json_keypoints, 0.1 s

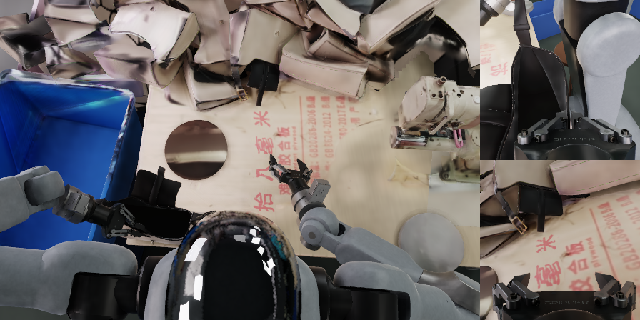R 406 -127 67, 80 25 -54, 3 -93 -38, 91. L 135 236 150, -20 -74 -64, -97 26 0, 8. Camera -2 1 1238, 32 0 -95, 6 -100 2
{"right": {"points": [310.0, -156.8, 132.5, 404.7, -75.7, 88.2, 407.9, -178.7, 46.2]}, "left": {"points": [158.7, 325.3, 226.8, 121.3, 240.2, 149.7, 148.3, 232.8, 149.7]}}

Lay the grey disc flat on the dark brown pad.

{"right": {"points": [272.1, -242.5, 130.3, 377.6, -168.8, 100.0, 373.6, -267.6, 49.4]}, "left": {"points": [158.8, 325.3, 226.8, 125.2, 239.1, 149.7, 144.5, 233.9, 149.7]}}
